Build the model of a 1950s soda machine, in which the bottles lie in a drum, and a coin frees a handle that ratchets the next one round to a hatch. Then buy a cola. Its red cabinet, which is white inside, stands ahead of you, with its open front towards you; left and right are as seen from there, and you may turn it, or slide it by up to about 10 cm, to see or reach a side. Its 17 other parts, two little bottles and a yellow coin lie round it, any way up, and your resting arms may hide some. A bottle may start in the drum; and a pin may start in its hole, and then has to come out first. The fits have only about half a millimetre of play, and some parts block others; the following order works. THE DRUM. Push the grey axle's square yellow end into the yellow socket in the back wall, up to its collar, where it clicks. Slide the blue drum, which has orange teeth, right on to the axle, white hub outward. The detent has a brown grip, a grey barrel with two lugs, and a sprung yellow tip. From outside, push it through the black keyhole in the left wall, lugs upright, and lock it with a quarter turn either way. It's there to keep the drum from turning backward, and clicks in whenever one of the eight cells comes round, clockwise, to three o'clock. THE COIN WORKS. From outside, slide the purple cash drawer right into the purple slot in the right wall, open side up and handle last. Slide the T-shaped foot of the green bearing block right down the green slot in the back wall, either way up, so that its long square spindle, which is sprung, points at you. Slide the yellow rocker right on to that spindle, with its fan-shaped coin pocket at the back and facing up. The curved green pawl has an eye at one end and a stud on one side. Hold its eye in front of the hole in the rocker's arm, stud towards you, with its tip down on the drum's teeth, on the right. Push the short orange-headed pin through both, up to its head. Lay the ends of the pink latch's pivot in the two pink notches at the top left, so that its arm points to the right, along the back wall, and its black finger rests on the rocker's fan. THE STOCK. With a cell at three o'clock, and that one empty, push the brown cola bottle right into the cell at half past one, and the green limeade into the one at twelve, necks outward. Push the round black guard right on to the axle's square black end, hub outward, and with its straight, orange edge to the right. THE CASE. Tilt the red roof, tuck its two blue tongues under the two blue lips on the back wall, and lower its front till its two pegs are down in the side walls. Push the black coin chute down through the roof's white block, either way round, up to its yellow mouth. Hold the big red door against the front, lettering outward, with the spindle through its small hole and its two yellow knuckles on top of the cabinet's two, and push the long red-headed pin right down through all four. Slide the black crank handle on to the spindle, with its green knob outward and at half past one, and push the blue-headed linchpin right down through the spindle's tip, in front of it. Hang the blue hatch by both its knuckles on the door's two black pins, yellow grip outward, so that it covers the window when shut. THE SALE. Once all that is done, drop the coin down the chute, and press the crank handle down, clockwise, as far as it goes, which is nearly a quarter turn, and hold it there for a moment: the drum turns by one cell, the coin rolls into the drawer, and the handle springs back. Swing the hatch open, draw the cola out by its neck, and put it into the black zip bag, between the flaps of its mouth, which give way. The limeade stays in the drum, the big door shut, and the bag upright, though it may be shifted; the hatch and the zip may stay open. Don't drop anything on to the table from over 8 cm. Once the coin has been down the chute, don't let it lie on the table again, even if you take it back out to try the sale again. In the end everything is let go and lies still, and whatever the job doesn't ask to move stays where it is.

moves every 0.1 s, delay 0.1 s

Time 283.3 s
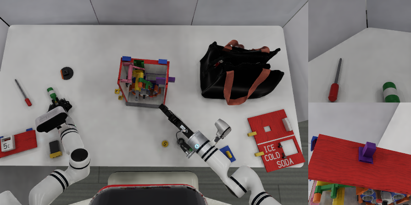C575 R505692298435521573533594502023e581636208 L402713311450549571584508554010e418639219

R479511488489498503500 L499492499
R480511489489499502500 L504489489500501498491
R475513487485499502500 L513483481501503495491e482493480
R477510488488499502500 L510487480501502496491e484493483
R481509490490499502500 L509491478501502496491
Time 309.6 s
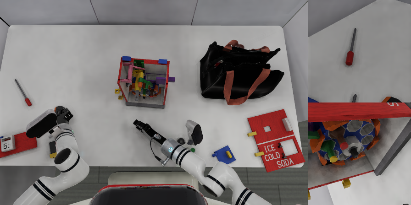C575 R482703285430545555527588462023e577638211 L407710297456571555578500563039e412637212

L496502506e494497510
L496501504
L497502503
L497503504
L498502503
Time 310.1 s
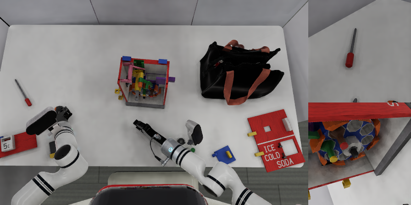C575 R482703285430545555527588462023e577638211 L405712299455571554578501563039e411636215

L499500502501500500460
L499500501500500500460
L498499501500500500474
L498499501500500500474
L498499501500500500474
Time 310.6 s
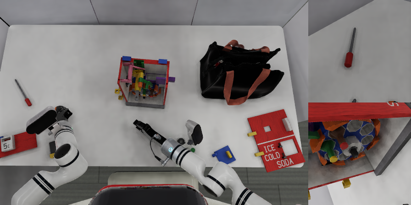C575 R482703285430545555527588462023e577638211 L405713299455571554578501563027e410636216

hold
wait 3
L500495500
L501489500
L505487497498505502490
L509488494496511504490
